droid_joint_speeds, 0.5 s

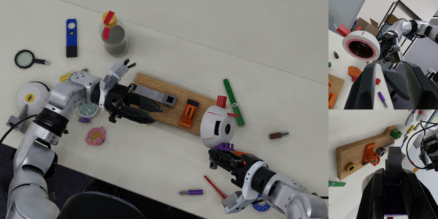R joints -48 -93 67 -15 -60 -30 -28, 239 -116 112, 29 80 -52, -31 59 74, 16. L joints -37 33 -14 21 -50 34 -83, 267 30 150, -10 -97 22, -82 21 53, 30. Camera 84 -55 941, 24 8 -97, 31 -95 0

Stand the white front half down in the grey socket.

[0.02, 0.12, -0.01, -0.04, -0.01, 0.10, -0.04, 1.00, -0.07, -0.03, -0.20, 0.06, -0.15, -0.09, 0.09, 0.63]
